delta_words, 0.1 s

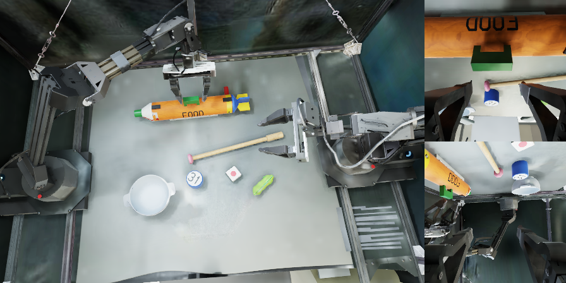R 123 636 225, -93 37 1, -3 -3 -100, 62. L -73 714 377, 4 88 -47, 100 0 9, 60. Camera 835, -1 95 32, 100 1 0

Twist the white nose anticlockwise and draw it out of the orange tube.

R right 0 tipaway 0 L up 19 away 7 ccw 1 open 1
